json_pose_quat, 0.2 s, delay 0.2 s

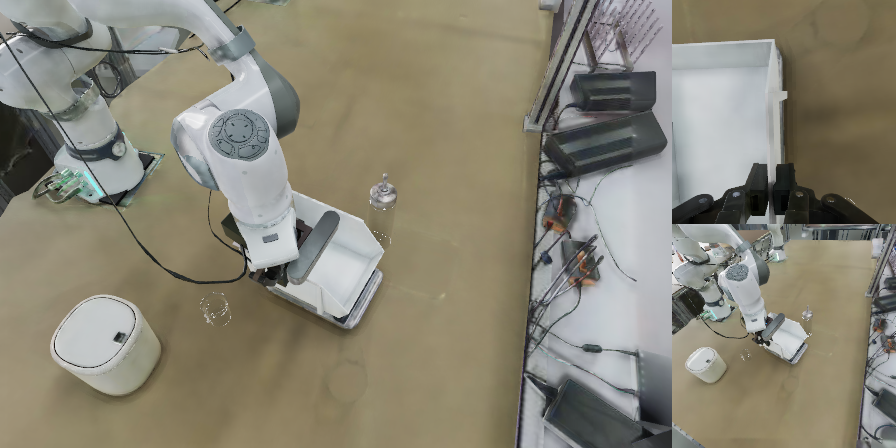R 552 -202 128, 1 11 -99, -18 -98 -11, 3. Camera 779 -587 836, -20 58 -79, 95 31 -1
{"arm": {"position": [0.552, -0.202, 0.128], "rotation": [0.054, -0.994, 0.092, 0.000], "gripper": 0.003}}

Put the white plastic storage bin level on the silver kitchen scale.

{"arm": {"position": [0.552, -0.202, 0.122], "rotation": [0.055, -0.994, 0.091, -0.003], "gripper": 0.000}}
